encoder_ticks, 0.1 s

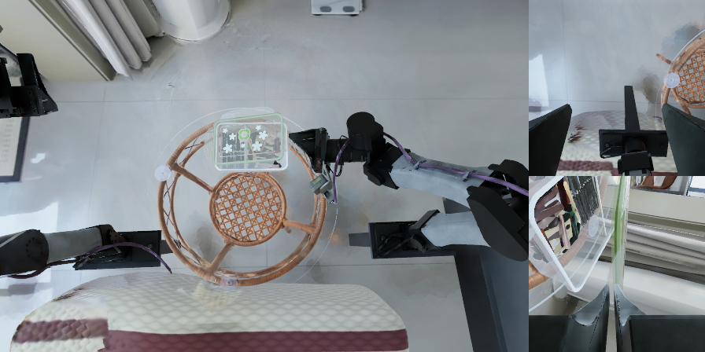R joints 40 89 32 30 -40 -106, 256 -78 124, 11 93 -36, 8 35 93, 4. L joints 11 85 111 -87 4 10, 273 448 329, 50 2 -87, 1 -100 -2, 87. Camera 4 7 873, 21 -1 -98, -4 -100 0
2501,3062,2408,2384,1596,838,4,2173,3012,3314,1057,2096,2159,87

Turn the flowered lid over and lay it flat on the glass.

2558,3030,2521,2293,1645,869,0,2173,3012,3314,1057,2096,2159,87
